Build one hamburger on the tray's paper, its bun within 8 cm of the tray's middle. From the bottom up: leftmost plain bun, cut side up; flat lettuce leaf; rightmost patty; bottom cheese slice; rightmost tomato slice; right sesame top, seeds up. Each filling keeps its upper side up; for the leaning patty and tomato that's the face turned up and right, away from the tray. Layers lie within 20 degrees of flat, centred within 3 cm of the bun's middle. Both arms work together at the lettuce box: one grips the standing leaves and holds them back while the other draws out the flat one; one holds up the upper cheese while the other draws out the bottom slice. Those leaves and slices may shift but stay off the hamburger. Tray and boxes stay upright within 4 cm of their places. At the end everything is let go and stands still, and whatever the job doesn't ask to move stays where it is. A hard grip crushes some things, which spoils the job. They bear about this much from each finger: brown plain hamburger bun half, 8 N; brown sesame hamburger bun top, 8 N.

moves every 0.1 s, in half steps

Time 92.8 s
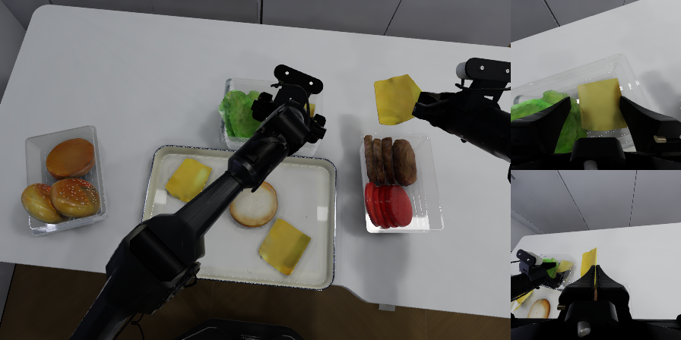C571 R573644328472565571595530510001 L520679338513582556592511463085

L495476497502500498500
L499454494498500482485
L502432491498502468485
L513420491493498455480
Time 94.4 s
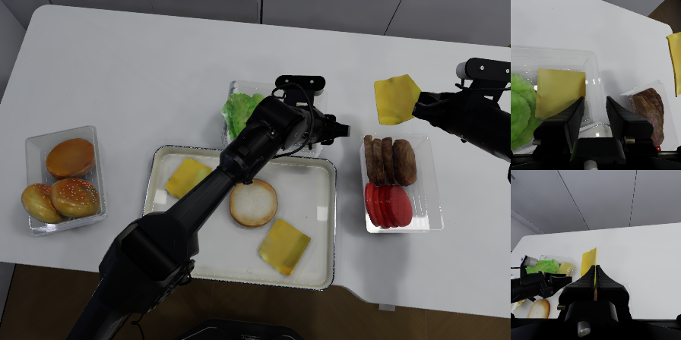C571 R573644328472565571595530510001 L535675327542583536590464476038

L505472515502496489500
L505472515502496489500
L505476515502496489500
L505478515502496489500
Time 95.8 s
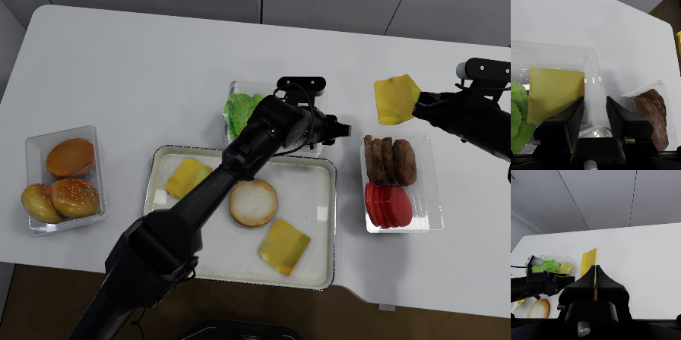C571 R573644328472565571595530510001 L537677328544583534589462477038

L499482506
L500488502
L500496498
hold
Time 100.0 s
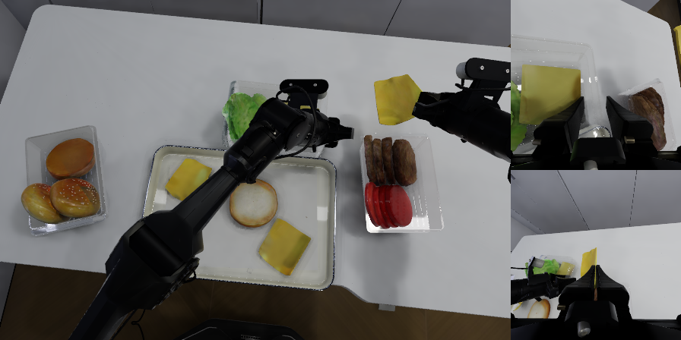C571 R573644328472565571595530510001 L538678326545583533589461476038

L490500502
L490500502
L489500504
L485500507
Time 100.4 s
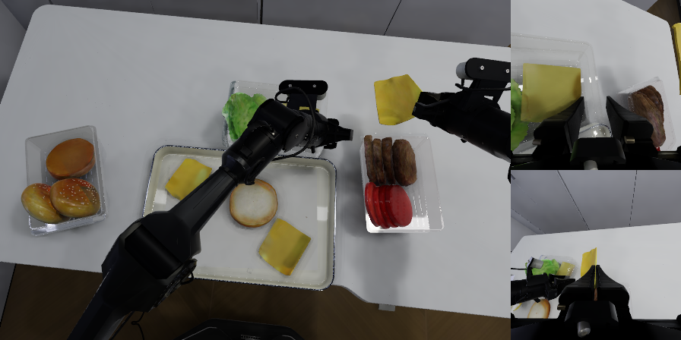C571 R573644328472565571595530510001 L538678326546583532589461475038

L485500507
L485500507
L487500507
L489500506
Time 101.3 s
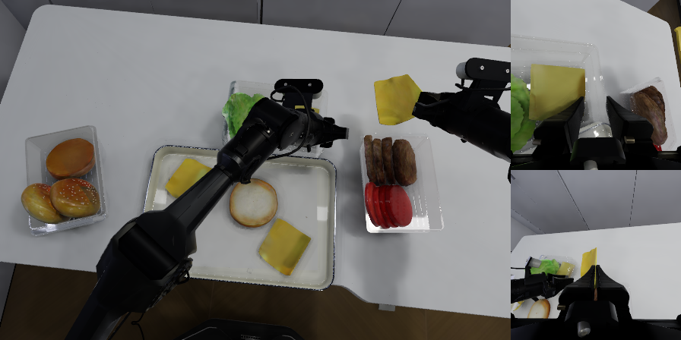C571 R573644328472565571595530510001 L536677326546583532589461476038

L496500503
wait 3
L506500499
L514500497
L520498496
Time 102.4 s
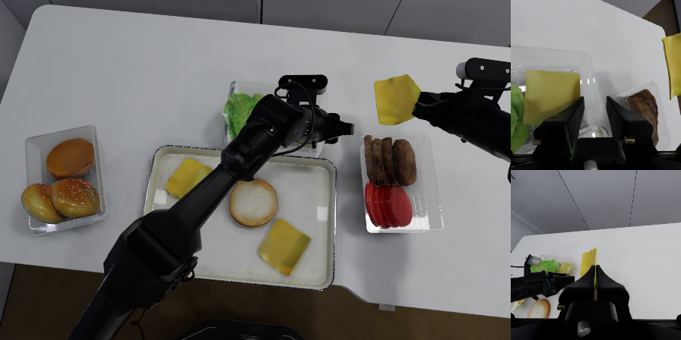C571 R573644328472565571595530510001 L538675327547582534588459476038

L503524493
L503524493
L503520493
L501518494
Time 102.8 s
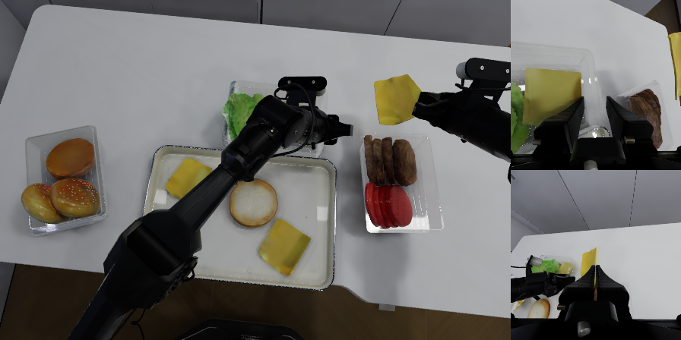C571 R573644328472565571595530510001 L538677327546582533588460476038

L499516494
L497510496
L495502497
L495504497
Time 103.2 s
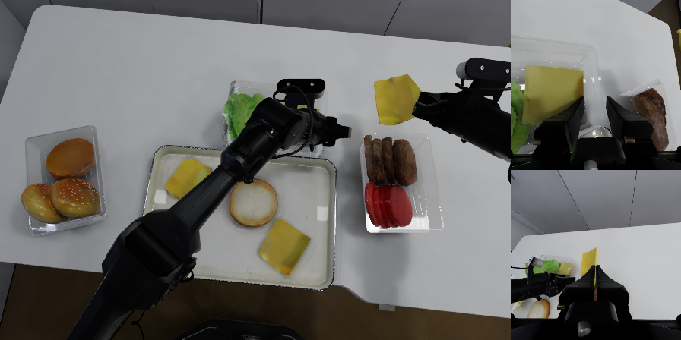C571 R573644328472565571595530510001 L537678327546583533589460476038

L495504495
L493502497
L491502498
L490502500
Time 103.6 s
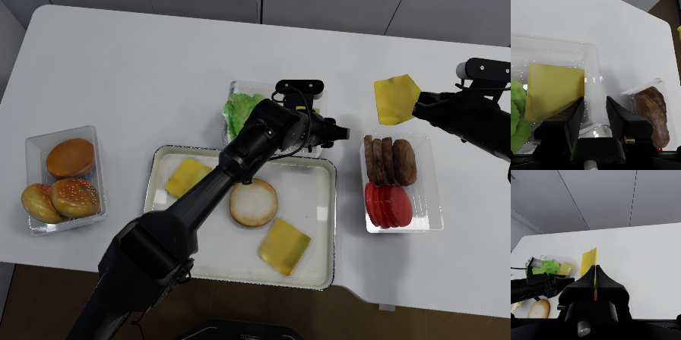C571 R573644328472565571595530510001 L536678326546583533589461476038

L490504500
L492502502
L496502501
L496504501
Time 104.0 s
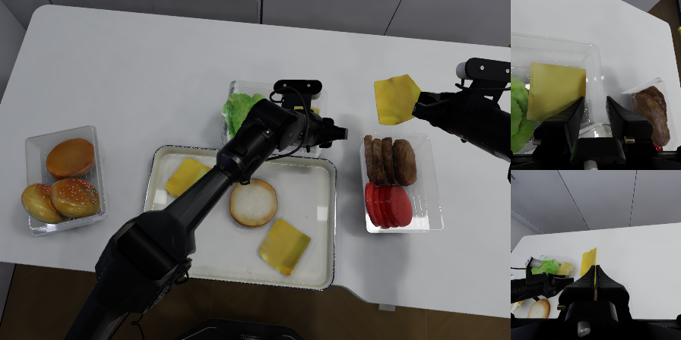C571 R573644328472565571595530510001 L536678326546583533589460476038

L496504501
L496504501
L496502501
L496502501
L498502500
L498502500
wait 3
L506500501
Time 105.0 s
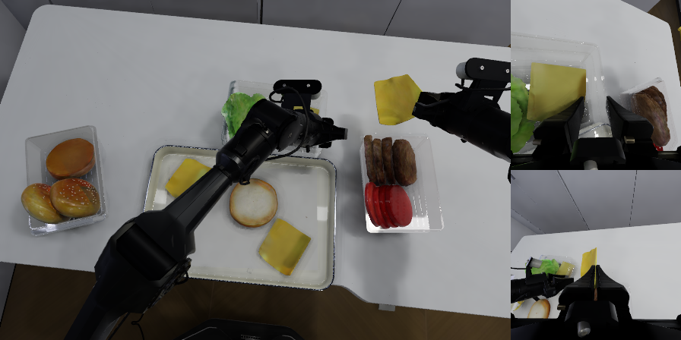C571 R573644328472565571595530510001 L535678326546583533589460476038

L512498498
L520496496
L523498493
L521500492
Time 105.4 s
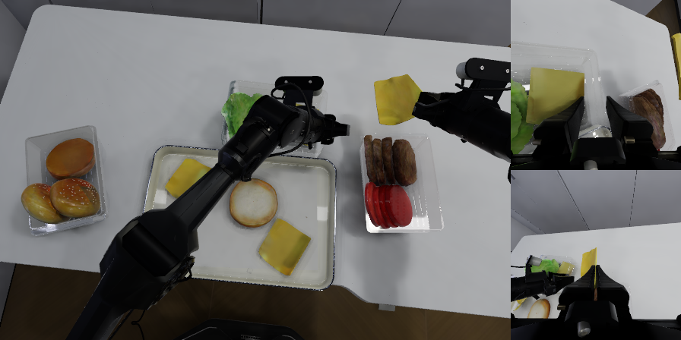C571 R573644328472565571595530510001 L536677328546582533589460476038

L516504491
L514508489
L514510487
L512512489
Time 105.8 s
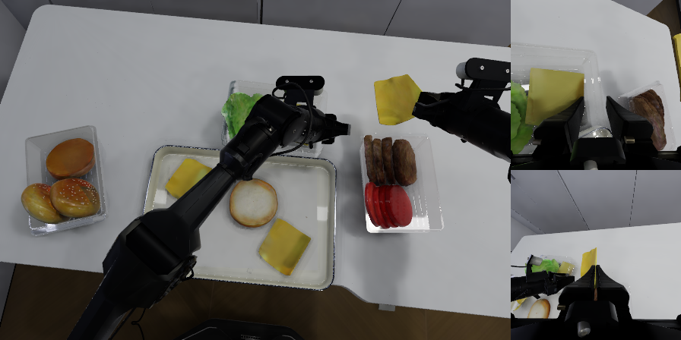C571 R573644328472565571595530510001 L537677328545583533589461476038

L512516489
L514512489
L515506491
L512506489
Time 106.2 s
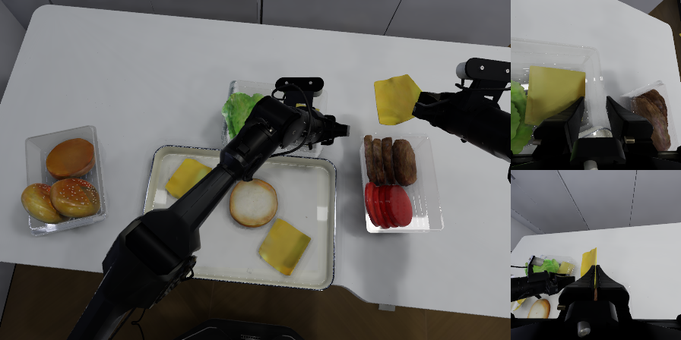C571 R573644328472565571595530510001 L536678328545583533589461477038

L508506490
L506506491
L504506491
L502506489
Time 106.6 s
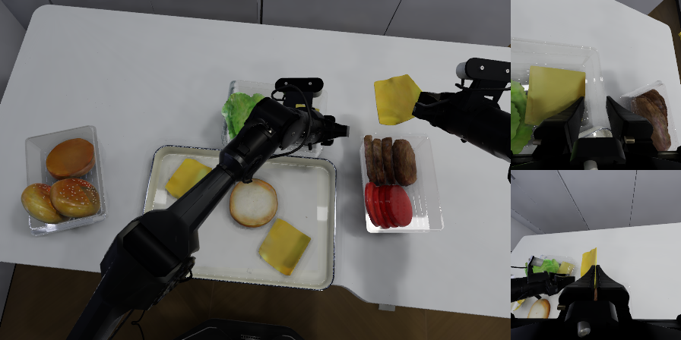C571 R573644328472565571595530510001 L536678328545582534589461476038

L502506489
L500506490
L498506492
L496506493
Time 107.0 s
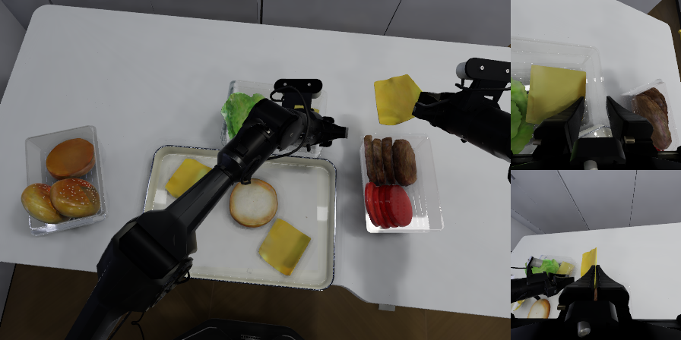C571 R573644328472565571595530510001 L536678327546582534589461476038

L495506495
L497506495
L499506496
L501506496
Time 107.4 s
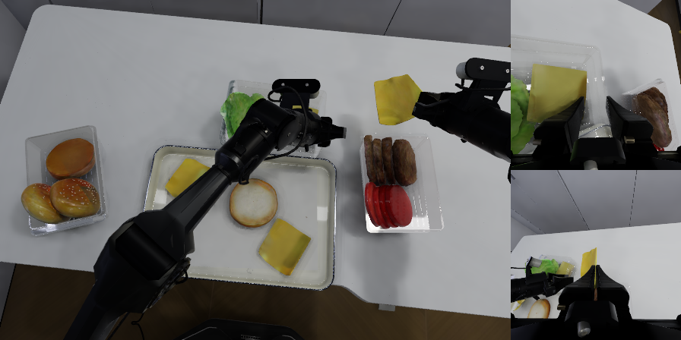C571 R573644328472565571595530510001 L535678327546582533589460476038

L501506496
L501506496
L501506496
L501506496
L501506496
L501506496
L501504496
L501504496
L501504496
L502504498
L502504498
L502504498
L502504498
L502504498
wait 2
L502496500500502500500
L504488499500504500500
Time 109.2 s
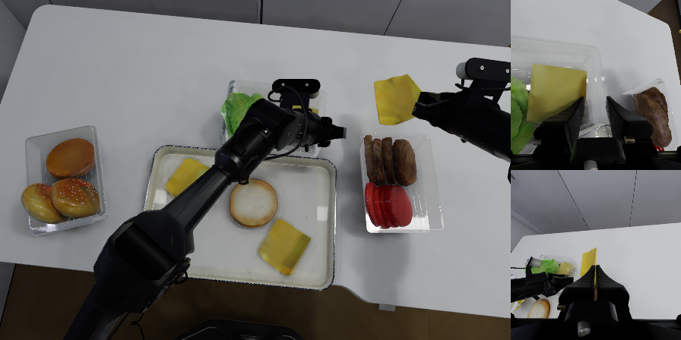C571 R573644328472565571595530510001 L535678327546582533589460476038

L510486498
L516486499
L522486500
L523484502
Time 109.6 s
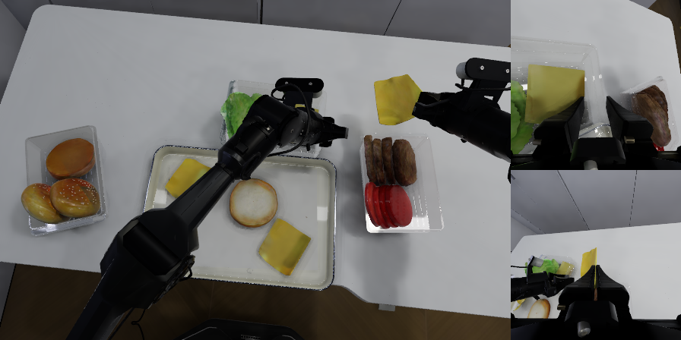C571 R573644328472565571595530510001 L536678327545584531589461474038

L522486500
L518486500503498495500
L513486502505498495500
L509484506505498495500
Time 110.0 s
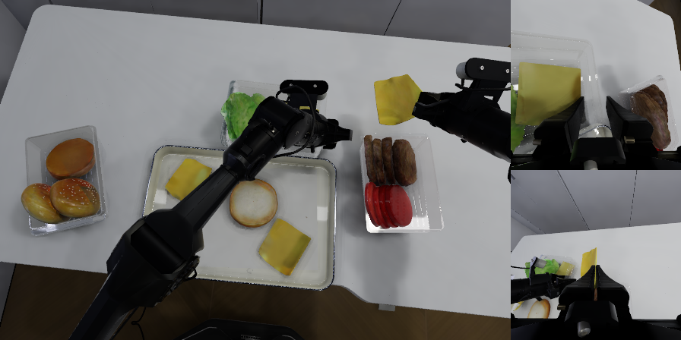C571 R573644328472565571595530510001 L538679326545584530589461474038

L507488507505498495500
L507492507
L507496507
L507496507
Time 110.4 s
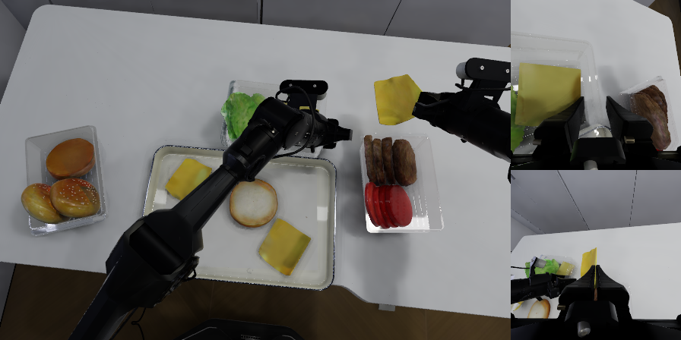C571 R573644328472565571595530510001 L538679326546583531588461474038

L507494505
L507496505
L507496503
L507494503
L507494505
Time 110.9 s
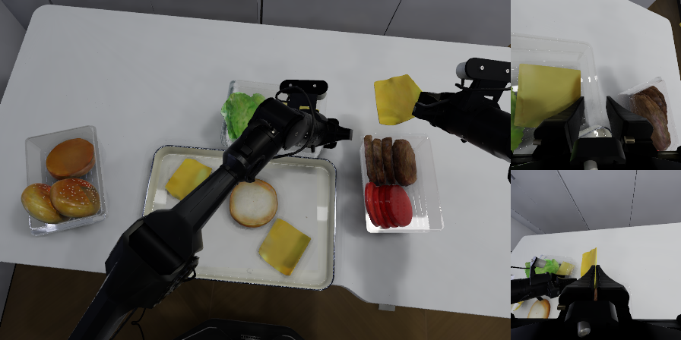C571 R573644328472565571595530510001 L538679326546583531588461474038

L505496503
L504496501
L504496501
L502496500
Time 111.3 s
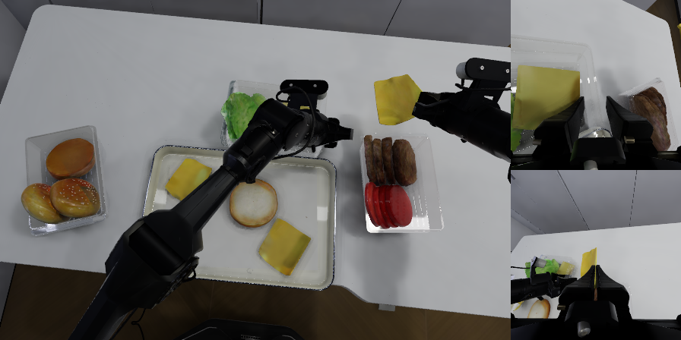C571 R573644328472565571595530510001 L538679327547582532588460474038

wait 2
L498498500
L496500501
L494500501
L492500502
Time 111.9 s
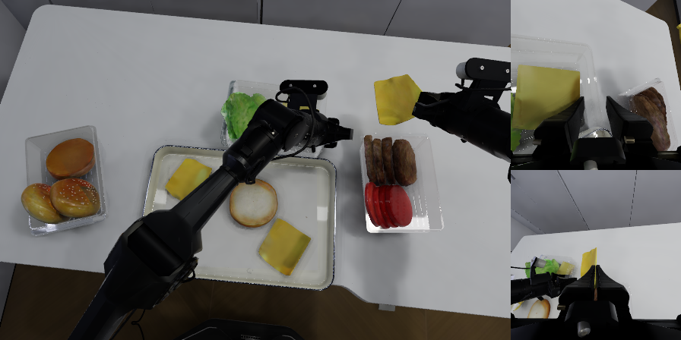C571 R573644328472565571595530510001 L538679327547582533588460474038

L488500502
L486500501
L486500501
L486502503
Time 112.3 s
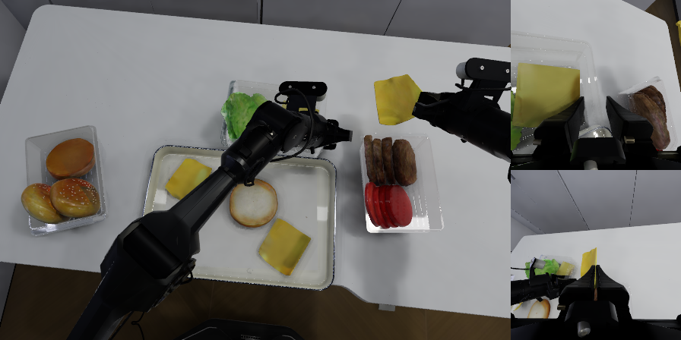C571 R573644328472565571595530510001 L538679326547582532588460474038

L485500505
L483500505
L481500506
L479502508
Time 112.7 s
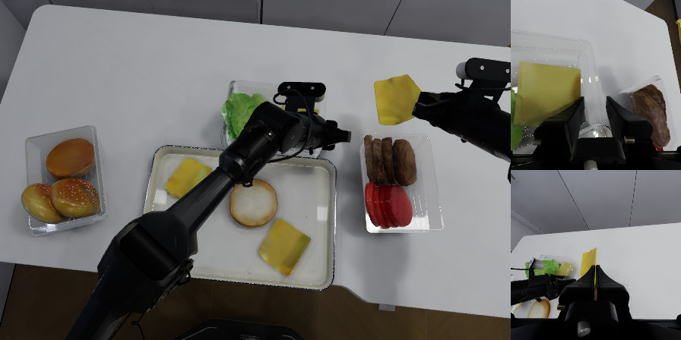C571 R573644328472565571595530510001 L538679326548582532587459473038

L481502508
L483500507
L485500509
L485500509
L485500509
L485500509
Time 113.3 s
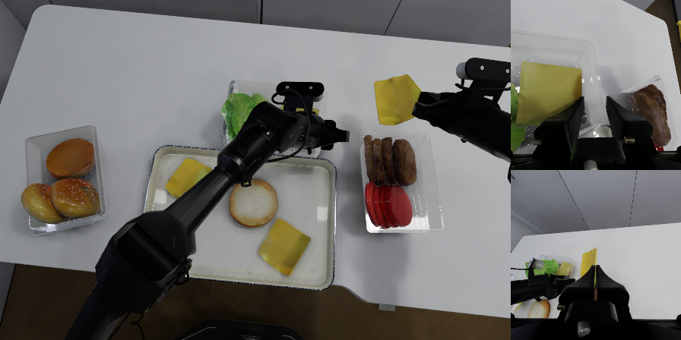C571 R573644328472565571595530510001 L537679326548582532587459473038

L487500507
L489500504
L491500504
L495500503
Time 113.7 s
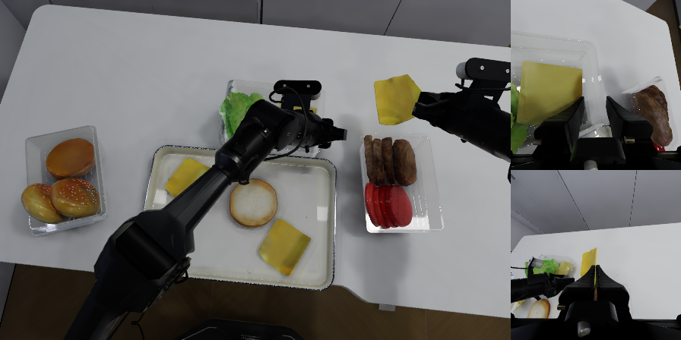C571 R573644328472565571595530510001 L536679326548582532588459474038

hold
hold
hold
L500498498498500502506
L500496498498498502506
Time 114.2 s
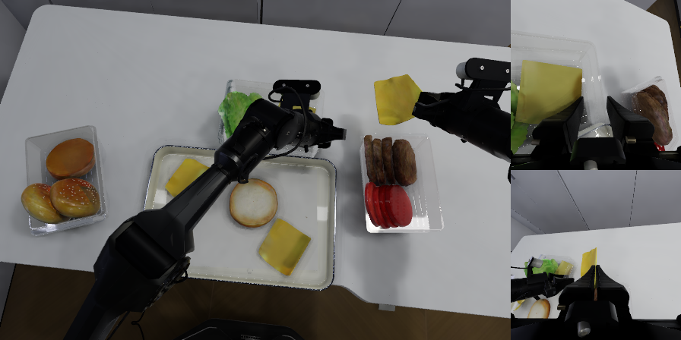C571 R573644328472565571595530510001 L535679326547583531588460474041

L500498498500498500507
L502498498502498500505
L504498497502500500506
L504500497
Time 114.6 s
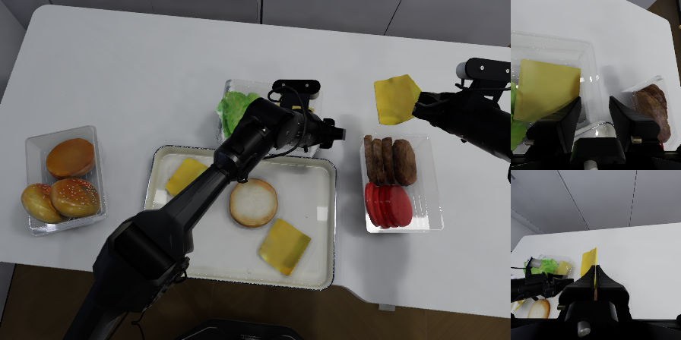C571 R573644328472565571595530510001 L535678326547583531588460474049

L504500497
L505500497
L506494499
L508490498
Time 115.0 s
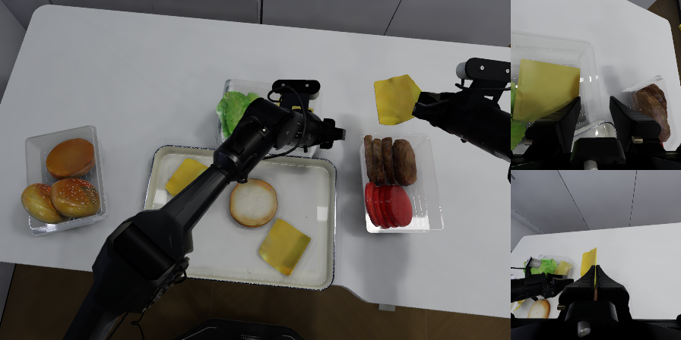C571 R573644328472565571595530510001 L535678326546583531588460474050

L510472498505496497500
L511456496511494496500
L511438496515494493505
L513422495521494492505
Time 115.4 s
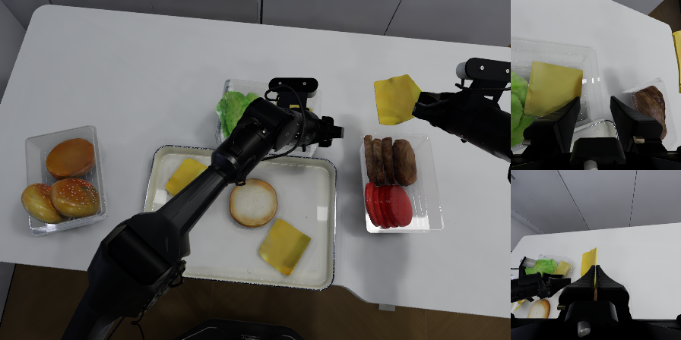C571 R573644328472565571595530510001 L533675326544583535590462476053

L496430503523502502509
L476448511525510513507
L455466519525516524511
L447478521524518528508
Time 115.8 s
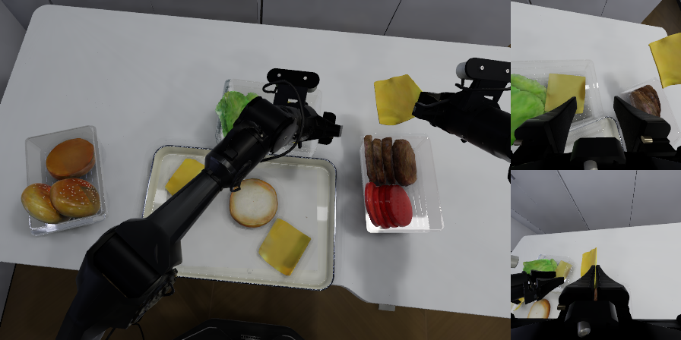C571 R573644328472565571595530510001 L529668327540582542591472468066

L459484518516512521500
L467492517515512522508
L476498513513514522508
L482500512512514520505
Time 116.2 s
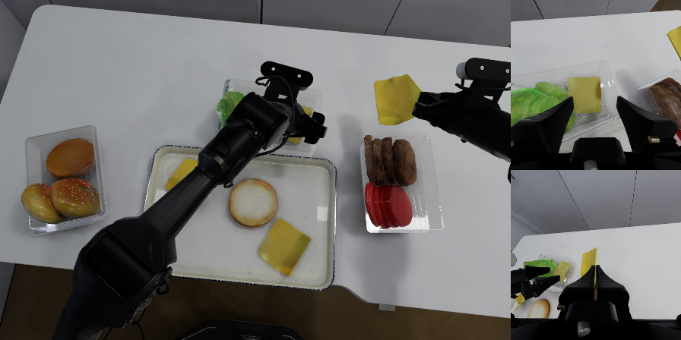C571 R573644328472565571595530510001 L522669330531584544591487460075

L492504512509512515510
L500508512508510511509
L504508509506510509500
L506508509506508509500
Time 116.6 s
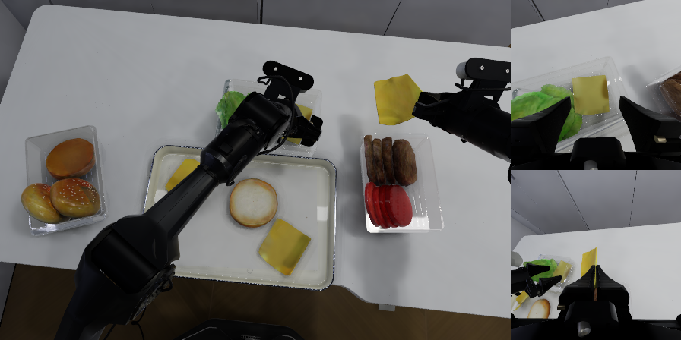C571 R573644328472565571595530510001 L520672331527585545589495456084

L506506509506508509500
L507506507505508507500
L511504504505508505500
L513498502505506503500
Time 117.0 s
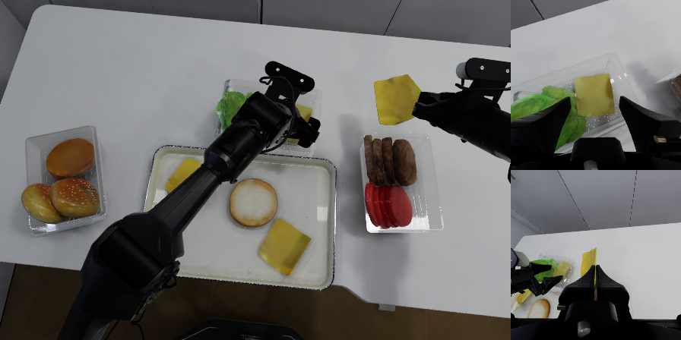C571 R573644328472565571595530510001 L519674332524586544588500453084

L513494502504504499500
L515490501
L515490501504504497500
L516490499504504497500
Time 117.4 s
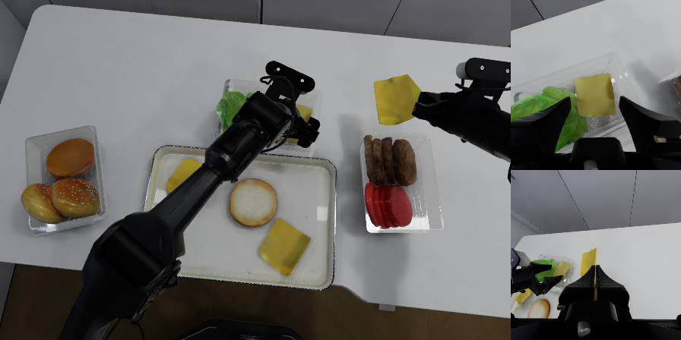C571 R573644328472565571595530510001 L518675333524586545588501453084

L514490499
L512492500
L508494500
L508496500
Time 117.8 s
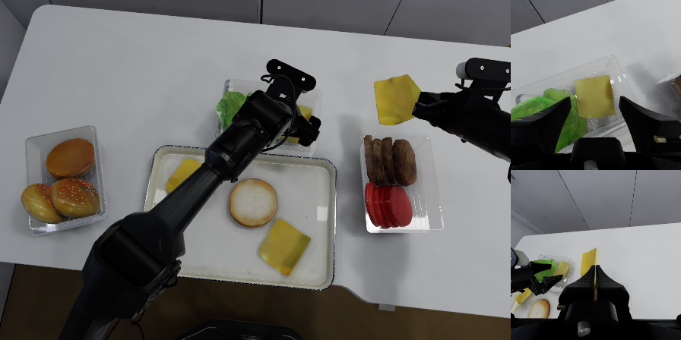C571 R573644328472565571595530510001 L519674333524586545588501452084

L506498499
L504500499
hold
hold
hold
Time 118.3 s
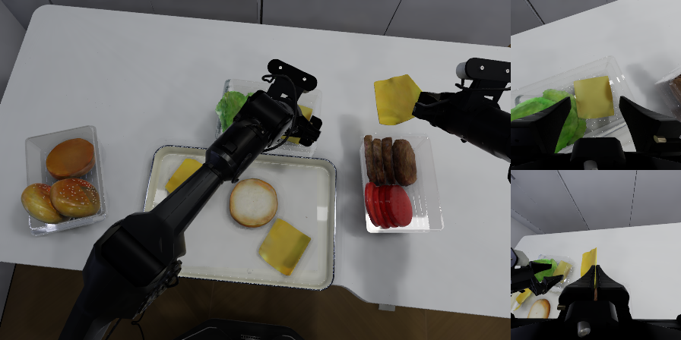C571 R573644328472565571595530510001 L519673333525586546588501452084

L504504511502510500500
L508510521504520501500
L512514528506526501500
L507514533504524499500
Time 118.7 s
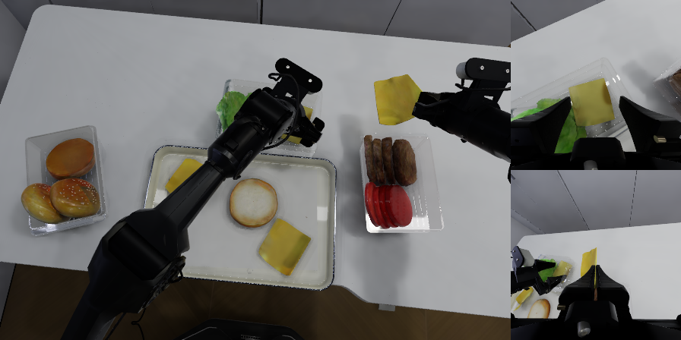C571 R573644328472565571595530510001 L522675334528585544582502443084

L502508528504518497500
L497510517502510498500
L495514507
L497514507
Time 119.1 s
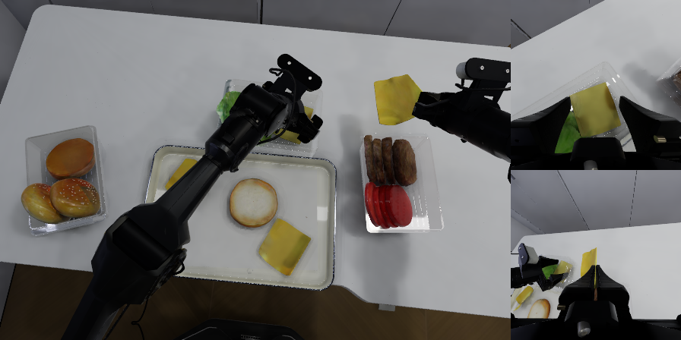C571 R573644328472565571595530510001 L523677338533584544577503436084

L495518505
L495520503
L495522503
L495520503
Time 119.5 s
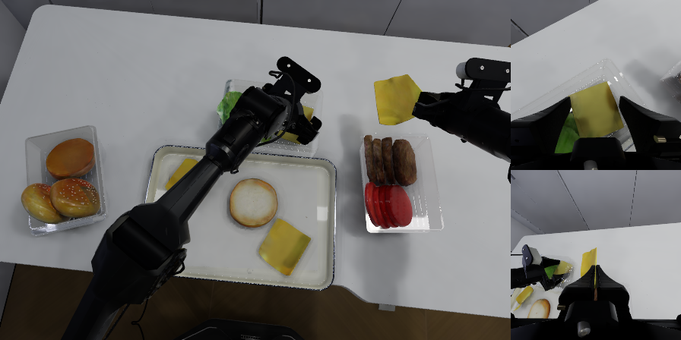C571 R573644328472565571595530510001 L523679338533584544577503436084

L495512503
L494510501
L494508501
L494506501
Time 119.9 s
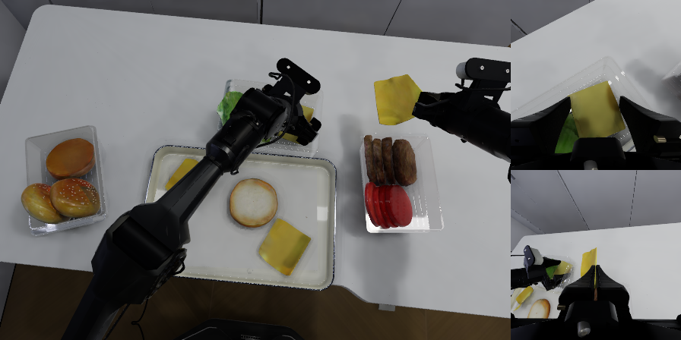C571 R573644328472565571595530510001 L523680338533584544577503436084

L494504501
L494504501
L494504501
L494502501
